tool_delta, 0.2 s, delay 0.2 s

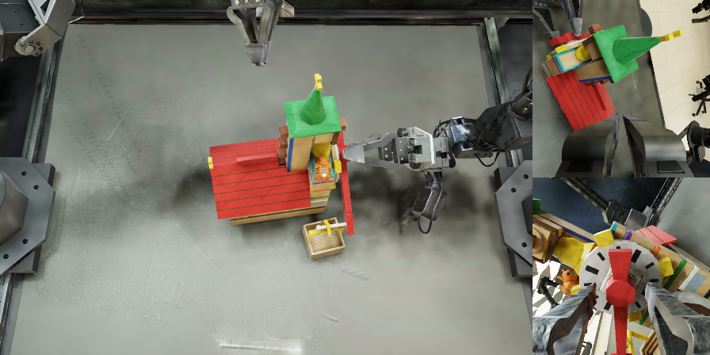R 123 712 336, -99 0 -15, -6 89 44, 44. L -8 535 386, 15 73 -67, -25 -63 -74, 2. Camera 839, 0 92 38, 100 0 0

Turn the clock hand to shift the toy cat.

R500500500500500500499 L512475514486505492499
